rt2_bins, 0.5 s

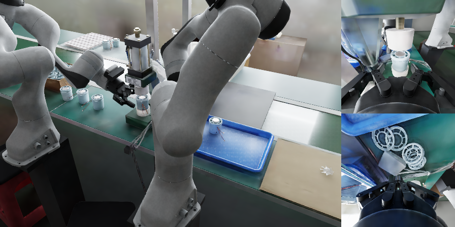R 396 -79 69, 13 56 -82, -98 21 -1, 1. L 347 59 83, 2 -93 -37, -100 -1 -2, 80. Camera -515 -587 744, 72 40 -57, 48 -88 -1

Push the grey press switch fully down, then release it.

0 128 128 128 128 128 128 254 128 143 128 128 129 128 15
